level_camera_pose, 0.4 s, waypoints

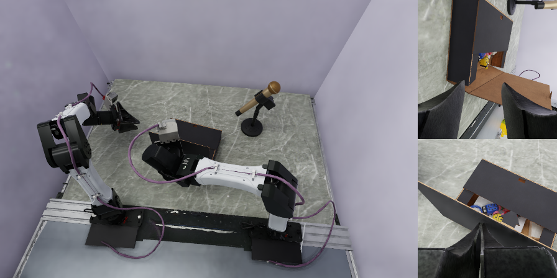R -121 712 421, -15 34 93, 98 -6 19, 0. L -296 786 558, 83 41 37, 44 -90 2, 43. Camera 924, 2 85 53, 100 -2 0
R470678355485534593598494519000 L426696390583541537544410502043

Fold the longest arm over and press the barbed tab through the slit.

R472677369481532593598498521000
